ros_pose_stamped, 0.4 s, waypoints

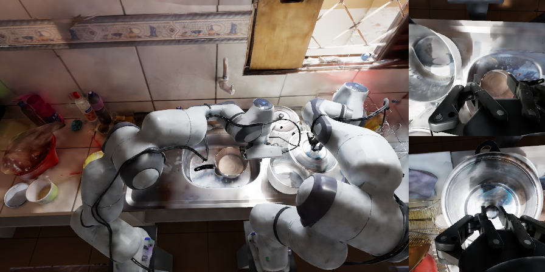R 325 -530 252, -11 1 -99, 10 100 0, 29. L 306 -261 190, -16 -5 -99, -2 100 -5, 58. Camera -148 -33 1152, 53 -1 -85, -4 -100 -2
right_pose: {position: {x: 0.3254, y: -0.5305, z: 0.2519}, orientation: {x: -0.048, y: -0.997, z: -0.005, w: 0.056}}
right_gripper: {position: 0.0287}
left_pose: {position: {x: 0.3060, y: -0.2610, z: 0.1904}, orientation: {x: 0.006, y: -0.996, z: 0.024, w: 0.081}}
left_gripper: {position: 0.0582}

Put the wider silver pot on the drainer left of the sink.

right_pose: {position: {x: 0.3329, y: -0.5704, z: 0.2590}, orientation: {x: -0.041, y: -0.997, z: -0.003, w: 0.069}}
right_gripper: {position: 0.0001}
left_pose: {position: {x: 0.3039, y: -0.3522, z: 0.1668}, orientation: {x: 0.017, y: -0.996, z: 0.012, w: 0.088}}
left_gripper: {position: 0.0530}
